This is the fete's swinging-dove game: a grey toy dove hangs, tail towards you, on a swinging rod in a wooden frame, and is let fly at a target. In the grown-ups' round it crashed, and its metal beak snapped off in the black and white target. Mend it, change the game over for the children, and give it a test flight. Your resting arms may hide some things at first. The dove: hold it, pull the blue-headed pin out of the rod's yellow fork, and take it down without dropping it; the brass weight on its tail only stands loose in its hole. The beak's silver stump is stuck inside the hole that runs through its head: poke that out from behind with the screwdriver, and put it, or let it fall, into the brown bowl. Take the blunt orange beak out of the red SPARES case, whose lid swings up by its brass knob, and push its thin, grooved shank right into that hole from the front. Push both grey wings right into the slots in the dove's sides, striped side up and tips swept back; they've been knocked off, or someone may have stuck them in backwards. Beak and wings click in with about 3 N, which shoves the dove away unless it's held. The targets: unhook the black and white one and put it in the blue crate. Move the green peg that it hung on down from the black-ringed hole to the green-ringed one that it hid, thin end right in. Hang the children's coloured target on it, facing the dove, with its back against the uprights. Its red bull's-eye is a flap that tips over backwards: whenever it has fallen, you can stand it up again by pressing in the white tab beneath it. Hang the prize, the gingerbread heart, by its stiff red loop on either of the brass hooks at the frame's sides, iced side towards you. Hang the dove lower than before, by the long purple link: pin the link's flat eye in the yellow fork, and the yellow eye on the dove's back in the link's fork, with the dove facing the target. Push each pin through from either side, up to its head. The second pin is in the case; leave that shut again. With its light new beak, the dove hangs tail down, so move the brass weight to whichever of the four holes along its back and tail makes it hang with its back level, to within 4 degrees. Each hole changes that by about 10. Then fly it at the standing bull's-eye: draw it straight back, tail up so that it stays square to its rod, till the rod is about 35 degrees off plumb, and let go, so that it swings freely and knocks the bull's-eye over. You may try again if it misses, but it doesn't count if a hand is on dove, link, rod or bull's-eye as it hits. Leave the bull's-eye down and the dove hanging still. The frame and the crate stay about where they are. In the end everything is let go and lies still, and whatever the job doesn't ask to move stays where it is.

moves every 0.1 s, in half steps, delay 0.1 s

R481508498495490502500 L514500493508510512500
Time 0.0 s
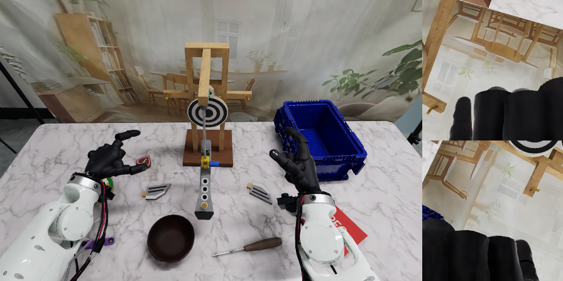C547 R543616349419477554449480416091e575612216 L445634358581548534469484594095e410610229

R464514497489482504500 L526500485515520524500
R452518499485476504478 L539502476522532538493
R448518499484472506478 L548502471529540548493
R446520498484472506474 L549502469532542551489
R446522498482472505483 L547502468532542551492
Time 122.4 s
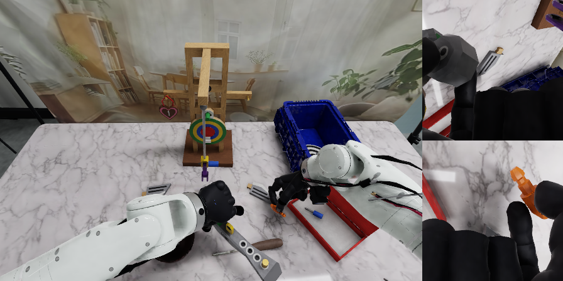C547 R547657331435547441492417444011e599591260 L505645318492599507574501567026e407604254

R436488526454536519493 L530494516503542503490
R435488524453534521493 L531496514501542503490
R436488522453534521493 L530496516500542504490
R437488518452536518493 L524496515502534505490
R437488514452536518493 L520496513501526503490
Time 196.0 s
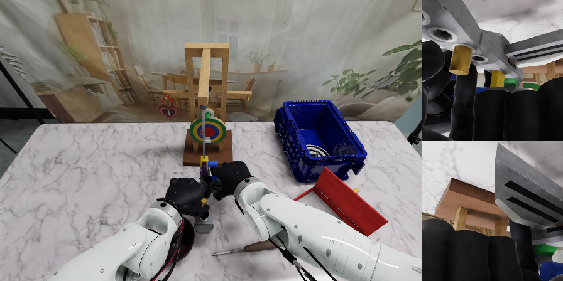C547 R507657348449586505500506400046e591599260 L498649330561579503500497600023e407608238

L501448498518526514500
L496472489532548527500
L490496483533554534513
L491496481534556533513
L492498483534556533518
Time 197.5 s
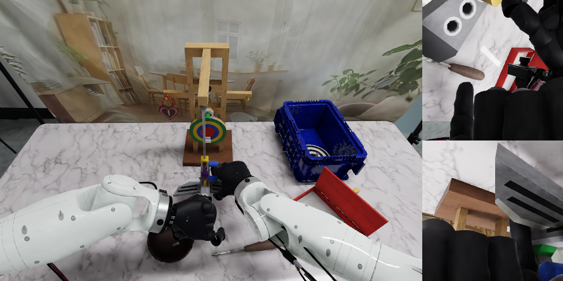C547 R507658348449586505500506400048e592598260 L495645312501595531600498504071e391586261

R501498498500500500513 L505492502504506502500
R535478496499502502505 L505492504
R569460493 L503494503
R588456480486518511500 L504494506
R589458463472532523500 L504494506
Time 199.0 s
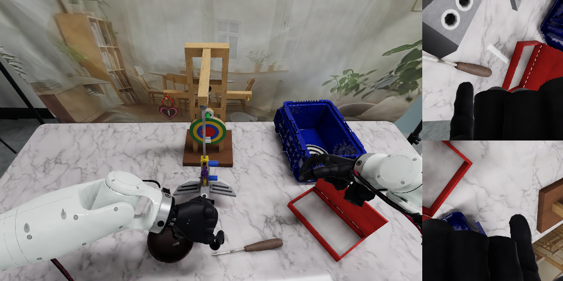C547 R568631339412547501464434434049e621567238 L495645312500594533600500499071e391585263

R619480503464530528494 L505494504
R622484506465532528500 L504494506
R620498505463534529500 L502494505
R619512503461534529500 L503494503
R602542493462536527500 L505494504
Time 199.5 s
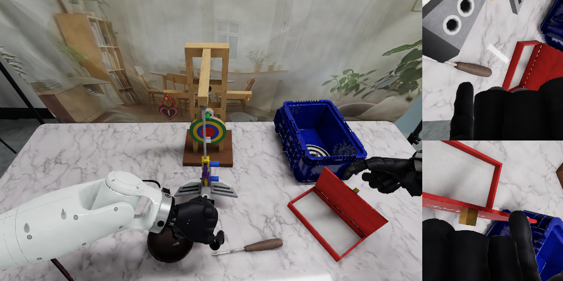C547 R597628338404524513474408472041e621566240 L495645312500594533600500499071e391585263

R587564486463538523500 L504494506
R553570480471528516500 L502494505
R530560483483520508500 L503494503
R511534490492510503500 L505494504
R504514495 L504494506
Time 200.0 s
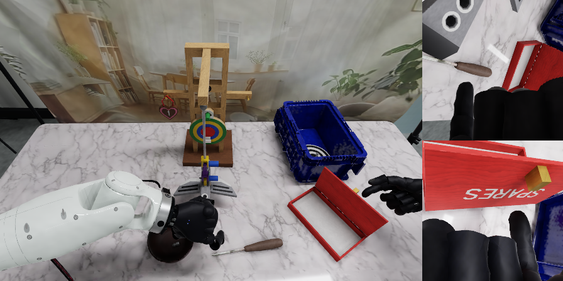C547 R612642334406514532485401500041e617574247 L495645312500594533600500499071e391585263

R502504501 L502494505
L503494503
L505494504
L504494506
L502494505
L503494503
L505494504
L504494506
L502494505
L503494503
L505494504
L504494506
L502494505
L503494503
L505494504
L504494506
L502494505
L503494503
L505494504
L504494506
L502494505
L503494503
L505494504
L503506512
L504518521504502502500
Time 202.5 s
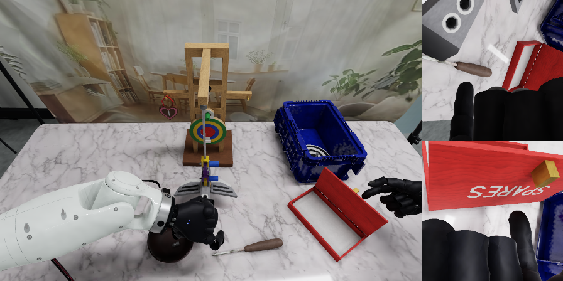C547 R613643334407515533485401501041e616574247 L495645312500594533600500499071e392585263

L503524528505502502494
L506522527506502501494
L504522526504502502493
L504522526504502502500
L504510519504502500460
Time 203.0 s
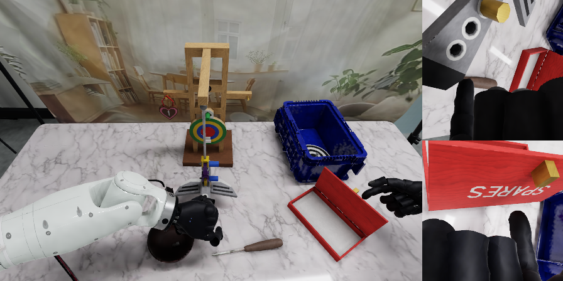C547 R613643334407515533485401501041e616574247 L495652317499594535600503497064e395587265

L504500511503502499460
L504494506503500499460
L504494506503500499460
L505494504503500499460
L505488489496500498490
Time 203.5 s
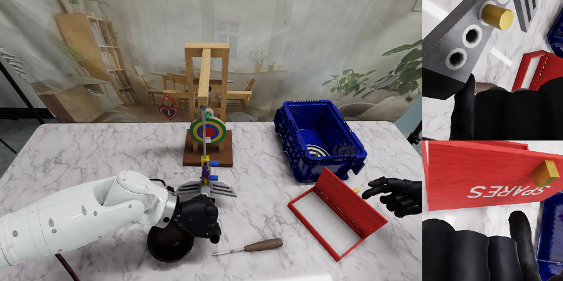C547 R613643334407515533485401501041e616574247 L495654318498593536600503497051e396587266

L506480472490500498490
L503470453483500499490
L502464442477500498490
L503460438476500496490
L504458441477498497490
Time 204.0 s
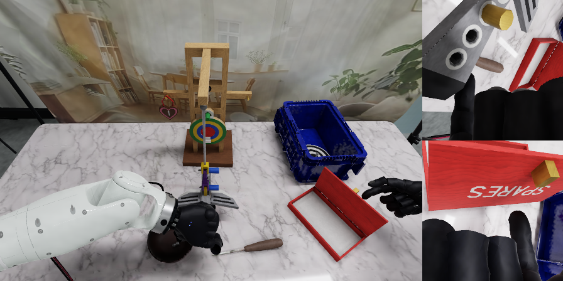C547 R613643334407515533485401501041e616574247 L496648307499598520600501497051e393586264

L504454443477498498490
L503452444477500498490
L501450448477500498490
L501446448477500498490
L500444450478502499490e486472507
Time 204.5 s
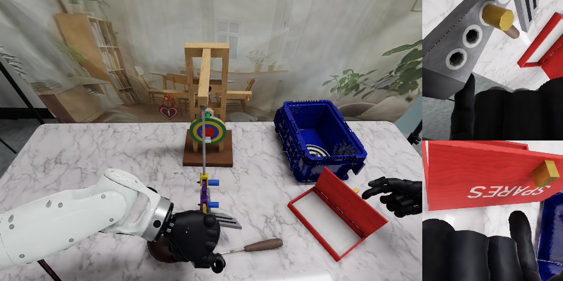C547 R613643334407515533485401501041e616574247 L496637291500600495600500499051e390584261

L501442454478502499490e485466513
L498442460479502502490
L500440461479502502490
L500448470485502500490
L500458480489500500490
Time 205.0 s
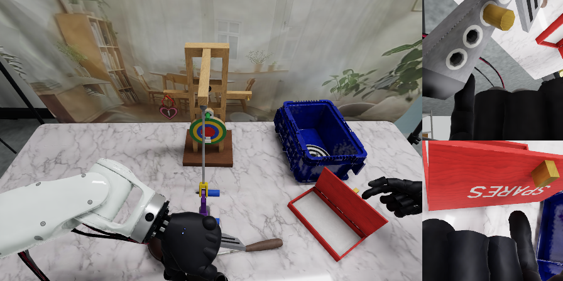C547 R613643334407515533485401501041e616574247 L496623279500596473600500499051e387579262

L501476492e494476513
L502490501e497482512
L501496503
L503494503
L503494503
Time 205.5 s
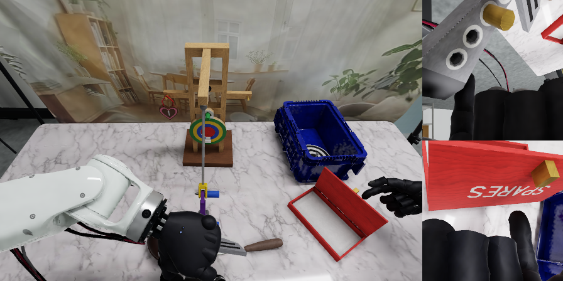C547 R613643334407515533485401501041e616574247 L496619277499595468600500499051e386575264

L503496503
L504496502
L504496502
L503496503
L503496503
L503496503
L503496503
L503496503
L502496501
L502496501
hold
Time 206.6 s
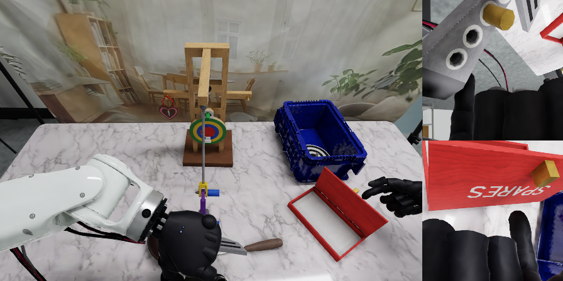C547 R613643334407515533485401501041e616574247 L496619277500595469600500499051e386575264

hold
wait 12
L500500500500500500504
hold
hold
hold
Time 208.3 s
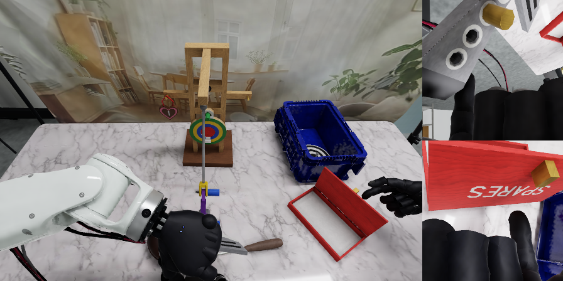C547 R613643334407515533485401501041e616574247 L496619277500595469600500499051e386575264

hold
L500500500500500500515
L500500500500500500515
L500500500500500500508
hold
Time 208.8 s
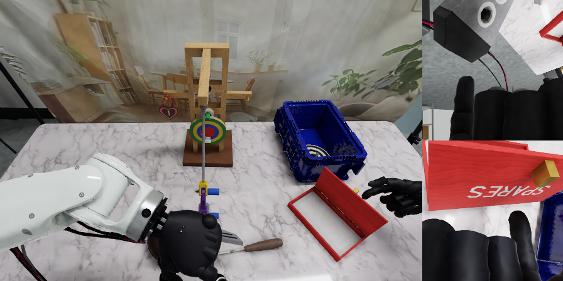C547 R613643334407515533485401501041e616574247 L496618277500595469600500499059e386575264

hold
hold
hold
L500500500500500500522
L498500499500500500522
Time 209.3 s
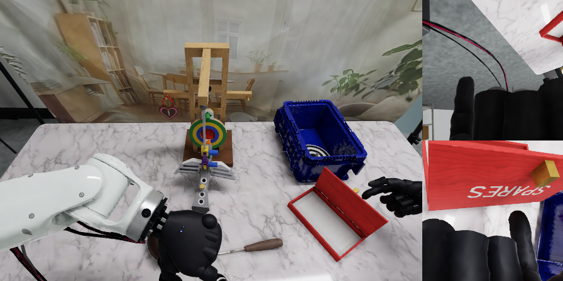C547 R613643334407515533485401501041e616574247 L496618277500595469600500499066e385574264

L484468493500500500510
L468436484
L468438488e470446484
L473454492e477452488
L485478495
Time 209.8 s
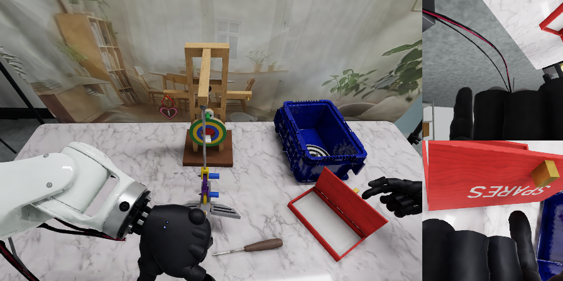C547 R613643334407515533485401501041e616574247 L491608275500595469600499499081e381568261

L495494498
hold
hold
hold
hold
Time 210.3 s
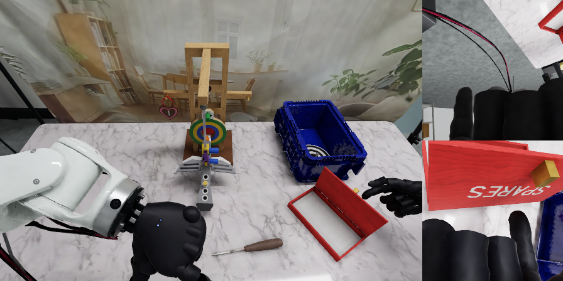C547 R613643334407515533485401501041e616574247 L490606275500595470600499499081e380565260

hold
hold
hold
hold
hold
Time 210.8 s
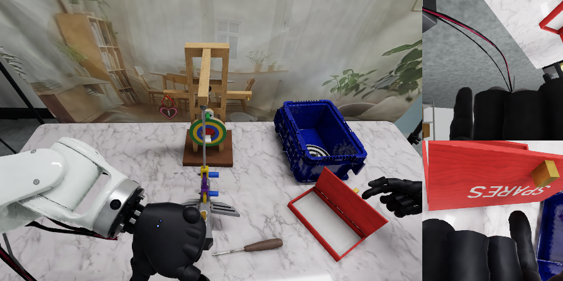C547 R613643334407515533485401501041e616574247 L490606274500595469600500499081e380565260

hold
hold
hold
hold
hold
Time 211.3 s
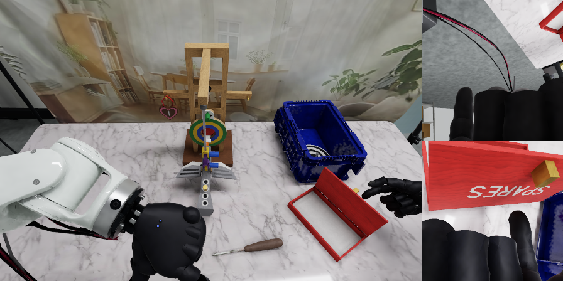C547 R613643334407515533485401501041e616574247 L490606274500595469600500499081e380565260

hold
hold
hold
hold
hold
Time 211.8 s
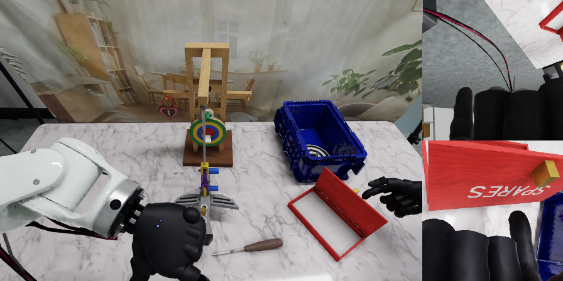C547 R613643334407515533485401501041e616574247 L490606274500595469600500499081e380565260

hold
hold
hold
hold
hold
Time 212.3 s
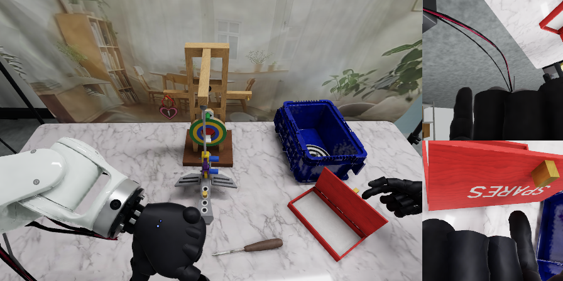C547 R613643334407515533485401501041e616574247 L490606274500595469600500499081e380565260

hold
hold
hold
hold
hold
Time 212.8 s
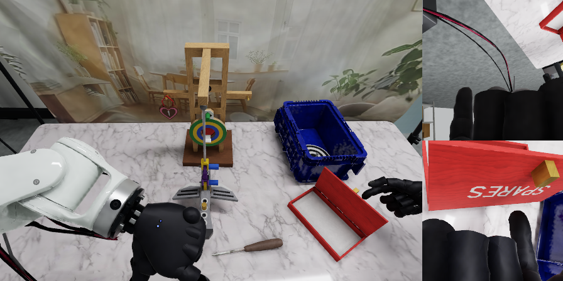C547 R613643334407515533485401501041e616574247 L490606274500595469600500499081e380565260

hold
R488502501500500500494
R477504503500500500494
R469506501
R470506504
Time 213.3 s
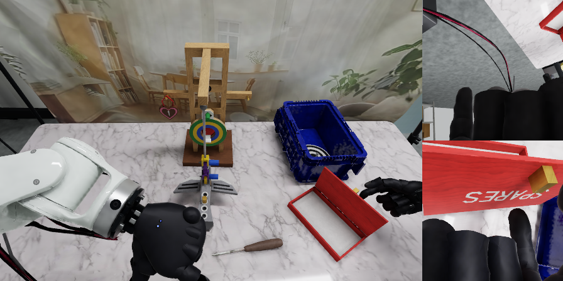C547 R610643335407515533485401501035e616575247 L490606274500595469600500499081e380565260

R470506504500498500495
R470504504500498500494
R480504500499500502470
R492502499499500502472
R501502498500500500486
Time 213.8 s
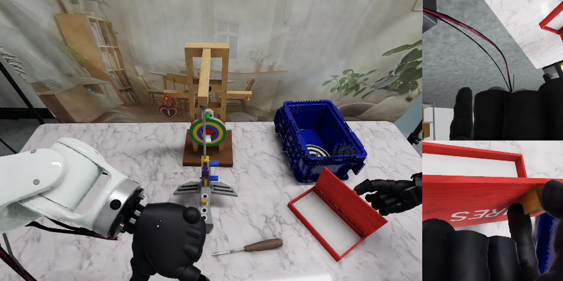C547 R604644336406514532485401501018e616575246 L490606274500595469600500499081e380565260

R501502498500500500486
R499502497500500500486
R490502493505500489490
R480504487512500477490
R463508475521498463490
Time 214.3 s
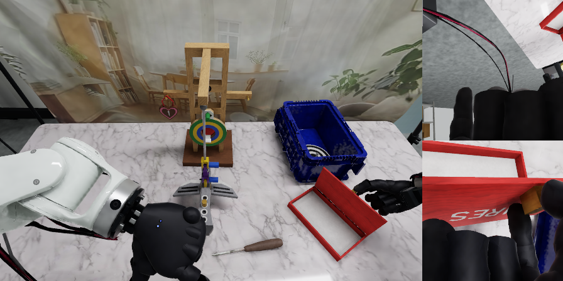C547 R603644335408518534480402497018e617574242 L490606274500595469600500499081e380565260

R454512466527498455490
R448518459525496454490
R446524459525496454490
R450530460525496454490
R452536461525498454490
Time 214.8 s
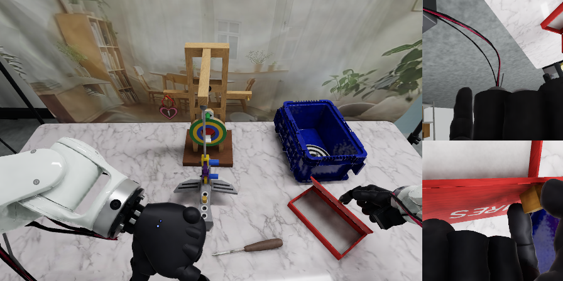C547 R593647330421545542442423474017e620568227 L490606274500595469600500499081e380565260

R456540465524500456490
R460544467524500456490
R465550471524500456490
R468554475524500456490
R472554479522500460490
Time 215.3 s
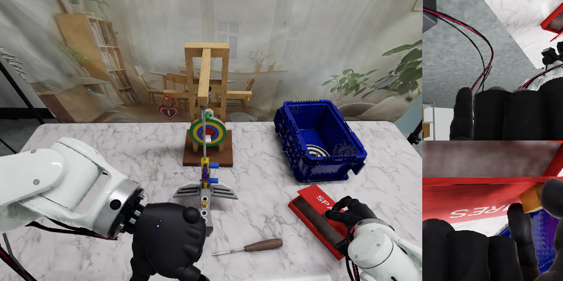C547 R585656324445561557416464458017e613582219 L490606274500595469600500499081e380565260

R478554481522500461490
R484544486515500472490
R490534489508500482490
R495518496503500493490
R497510497
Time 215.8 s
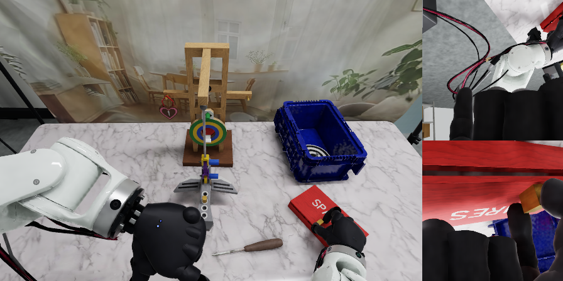C547 R581664322463564567411495455017e603595217 L490606274500595469600500499081e380565260

R499504497
R499504497
R499504497
R499504497
R499504497
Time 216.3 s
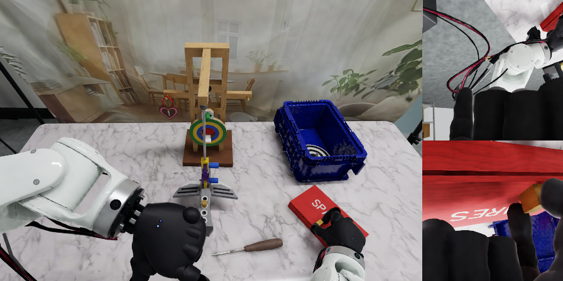C547 R581665322463564567411495455017e602595217 L490606274500595469600500499081e380565260

R499504497
hold
hold
hold
hold
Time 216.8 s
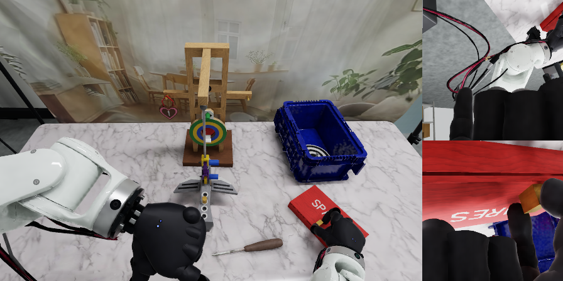C547 R581665322463564567411495455017e602595217 L490606274500595469600500499081e380565260

hold
hold
hold
hold
hold
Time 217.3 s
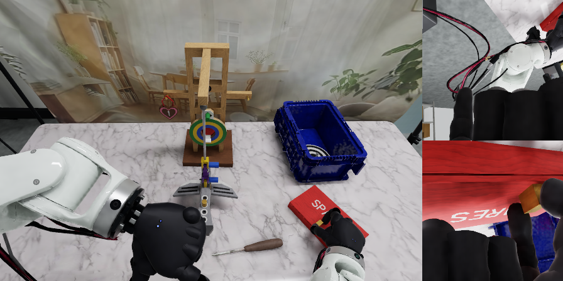C547 R581665322463564567411495455017e602595217 L490606274500595469600500499081e380565260

hold
hold
hold
hold
hold
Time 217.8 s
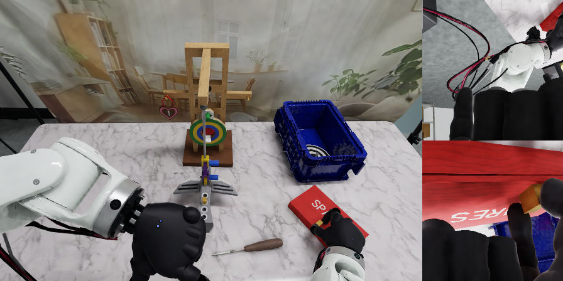C547 R581665322463564567411495455017e602595217 L490606274500595469600500499081e380565260

hold
hold
hold
hold
hold
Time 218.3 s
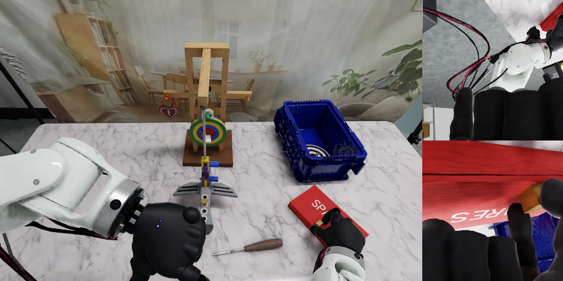C547 R581665322463564567411495455017e602595217 L490606274500595469600500499081e380565260

hold
hold
hold
hold
hold
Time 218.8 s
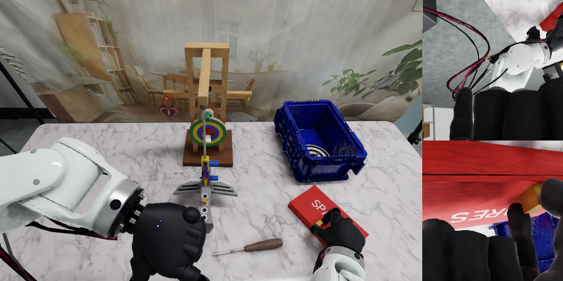C547 R581665322463564567411495455017e602595217 L490606274500595469600500499081e380565260

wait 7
R500498500500500500514 L494508524505498498500
L487516544511494496500
R500498500500500500510 L477524575518488495494
R500492504 L472530593521486492494
R505478498503500499508 L472532602524486491495
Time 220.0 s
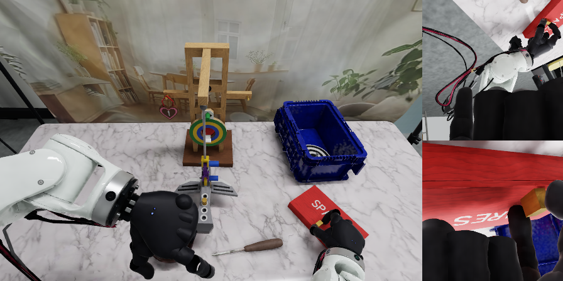C547 R581666321462565566411494455023e603595216 L487610285505598480600496503079e379565258

R512468488501500498508 L473532600526488492500
R514462482 L475528601526490490490
R513460480 L477528601528492491491
R509472491 L479526602528492491488
R504486502 L480526603530494491491
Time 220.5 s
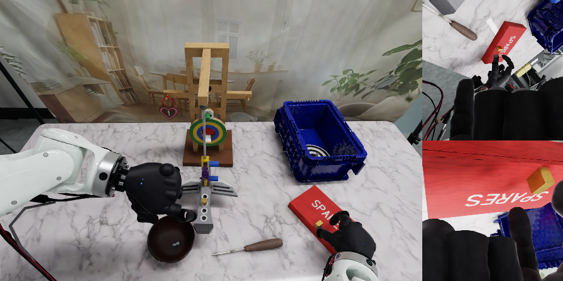C547 R583660316462565566411494455030e606590213 L480617312514599507599486508062e380568258

R504492506 L482526604532496492487
R504492506 L485524603533496490491
R504494506 L489522604536498492487
R502494505 L490522605537500495490
R502494505 L497520606539500496485
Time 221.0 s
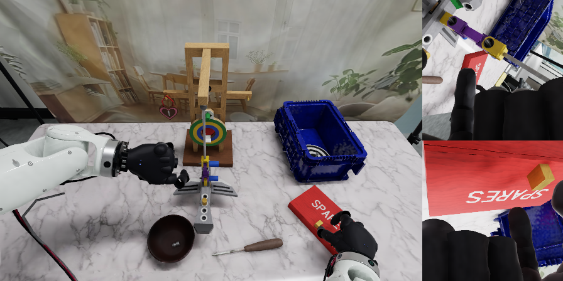C547 R583659316463565566411494455030e607589213 L476623338520590539597476504037e385573264

R502494505 L500520607541500496489
R502494505 L513518604542500499484
R502494505 L522518604543500502488
R503494503 L538518598543500506488
R503494503 L551520593541498512493
